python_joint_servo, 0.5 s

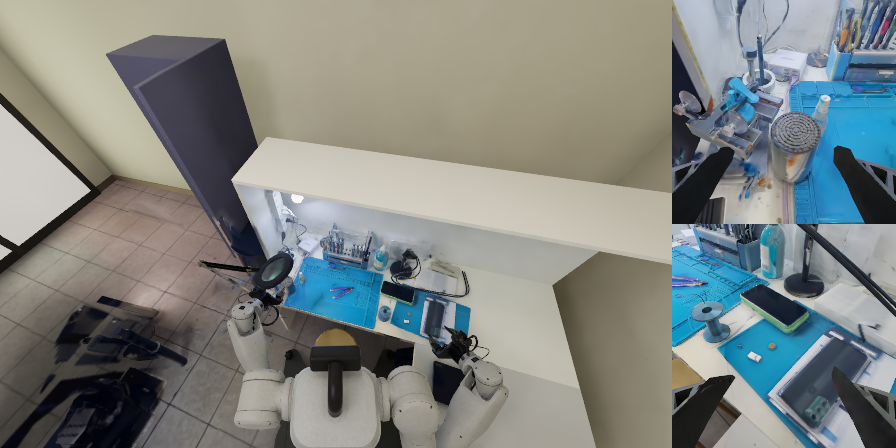R joints -124 -79 154 -122 -1 29 80, 254 -412 150, 76 27 -58, 35 -94 2, 82. L joints 93 -84 -118 -118 26 51 -64, 462 298 149, 79 -24 -57, -28 -96 2, 82. Camera -72 -26 1251, 64 3 -77, 0 -100 -3
right.servo_j([-2.166, -1.383, 2.685, -2.128, -0.011, 0.499, 1.398])
right.gripper.move(0.082)
left.servo_j([1.629, -1.462, -2.063, -2.051, 0.453, 0.888, -1.110])
left.gripper.move(0.082)

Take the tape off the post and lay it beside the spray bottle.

left.servo_j([1.587, -1.451, -1.976, -1.994, 0.368, 0.834, -0.963])
